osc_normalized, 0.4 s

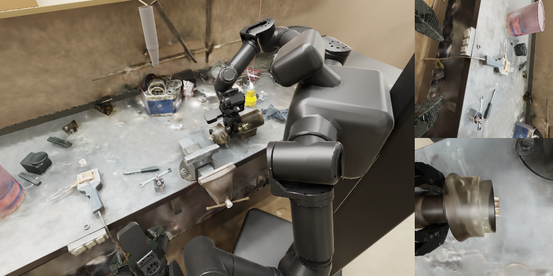R 318 -208 52, 9 -24 -97, 72 -65 23, 50. L 378 443 137, 75 -31 -59, -38 -93 1, 95. Camera 56 591 826, 31 -65 -70, -90 -43 -1

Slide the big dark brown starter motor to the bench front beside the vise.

[-0.045, 0.004, -0.002, 0.000, 0.020, 0.004, 0.84, 0.000, 0.000, 0.000, 0.000, 0.000, 0.000, -1.00]
